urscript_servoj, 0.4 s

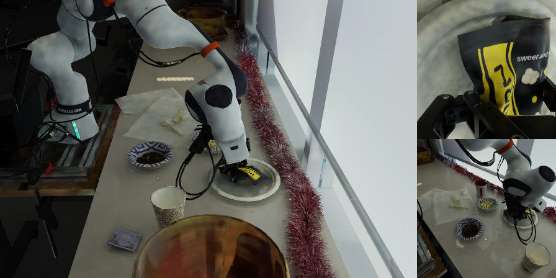R joints -32 40 -5 -96 34 130 -24, 586 -338 25, 21 32 -92, 53 76 38, 65. Camera 463 -1282 738, 2 85 -53, 100 -3 0
servoj([-0.5584, 0.6906, -0.0874, -1.6813, 0.5940, 2.2711, -0.4161])
rq_move(64)

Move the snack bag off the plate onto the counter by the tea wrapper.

servoj([-0.5567, 0.6388, -0.0916, -1.7067, 0.5873, 2.2504, -0.4054])
rq_move(91)
